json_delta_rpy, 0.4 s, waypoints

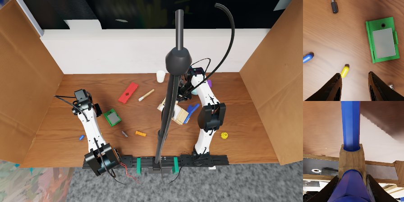R 330 -135 207, -9 39 -92, -21 -91 -37, 26. L 240 371 214, 36 18 -91, 46 -89 0, 27. Camera -184 42 995, 55 -2 -84, -2 -100 1

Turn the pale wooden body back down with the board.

{"right": {"position": {"x": 21.7, "y": -0.3, "z": -65.7}, "rotation": {"roll": -15.5, "pitch": 12.0, "yaw": -25.6}, "grip": 0.13}, "left": {"position": {"x": 0.2, "y": 0.1, "z": 0.2}, "grip": 0.30}}
